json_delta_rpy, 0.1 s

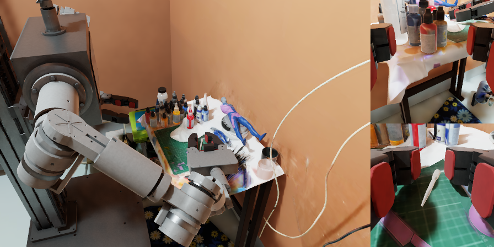R 478 23 36, 15 95 -28, 99 -15 0, 45. L 199 278 57, 88 -47 -9, -47 -88 -5, 106. Camera 139 -895 884, 22 75 -62, 96 -27 0

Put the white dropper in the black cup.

{"right": {"position": {"x": 1.2, "y": -0.1, "z": -0.5}, "rotation": {"roll": -0.1, "pitch": 0.0, "yaw": -0.6}, "grip": 0.51}}
